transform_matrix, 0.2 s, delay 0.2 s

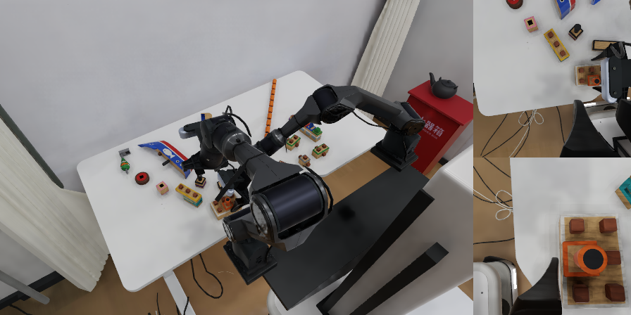R 215 215 41, 6 50 -86, 99 -13 0, 78. L 193 292 297, 33 1 -94, -17 -98 -7, 37. Camera -257 508 932, 53 -37 -77, -57 -82 0
right matrix: 0.108 0.992 0.064 0.215 0.854 -0.125 0.504 0.215 0.509 0.000 -0.861 0.041; gripper: 0.078
left matrix: 0.929 -0.173 0.327 0.193 -0.187 -0.982 0.013 0.292 0.319 -0.073 -0.945 0.297; gripper: 0.037

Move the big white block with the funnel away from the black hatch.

right matrix: 0.103 0.993 0.059 0.214 0.859 -0.119 0.498 0.224 0.501 0.000 -0.865 0.026
left gripper: 0.036
